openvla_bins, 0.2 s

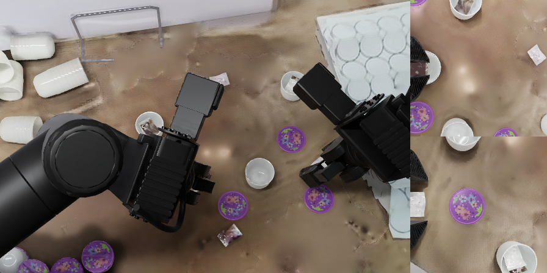R 188 41 863, -18 20 96, 72 -65 27, 49. L -22 59 812, 12 7 99, 93 34 -14, 17. Camera 828, 0 -39 -92

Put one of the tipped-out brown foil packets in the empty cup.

128 128 128 128 128 128 115 127 127 130 128 128 128 24
